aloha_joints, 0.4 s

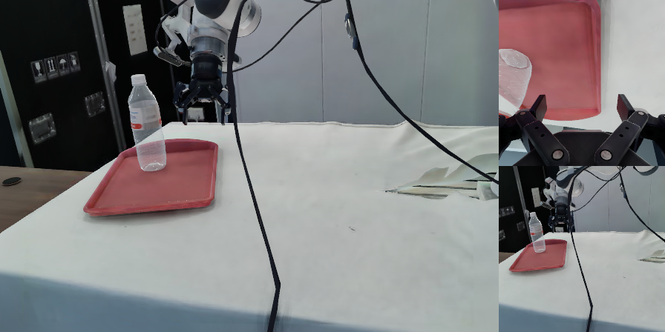R joints -53 65 48 -71 -12 106 61, 668 -150 96, -7 56 -82, -97 -21 -6, 89. Camera 244 767 391, 30 -87 -38, -95 -30 -8
[-0.920, 1.128, 0.831, -1.231, -0.208, 1.842, 1.061, 1.00]

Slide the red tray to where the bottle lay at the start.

[-0.875, 1.060, 0.757, -1.409, -0.335, 1.981, 1.067, 1.00]
